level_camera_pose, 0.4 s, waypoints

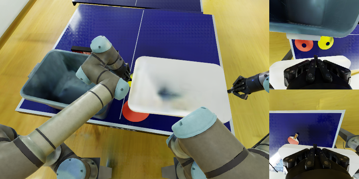R 512 698 386, -32 93 20, -16 15 -98, 0. L -34 699 470, 36 93 9, 14 -15 98, 0. Camera 979, -1 87 50, 100 1 0
R628675347468593520484515402000 L492675368536593509514485598000

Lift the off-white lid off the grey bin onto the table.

R633677346468593519485515402000 L498677366536593509514485598000
